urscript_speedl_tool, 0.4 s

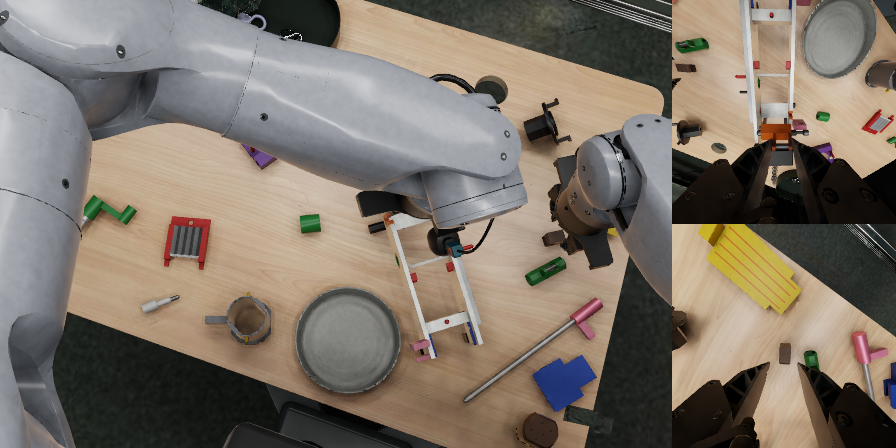R 300 890 258, 0 100 0, 23 0 -97, 32. L 83 769 270, -7 97 23, -95 0 -30, 23. Camera 937, 0 96 29, 100 0 0

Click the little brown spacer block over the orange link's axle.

speedl(in_tool([0.000, 0.000, 0.000, 0.00, 0.00, 0.00]), a=5) # right
rq_move(152) # right
speedl(in_tool([0.021, -0.013, 0.041, 0.00, 0.00, 0.00]), a=5) # left
rq_move(255) # left
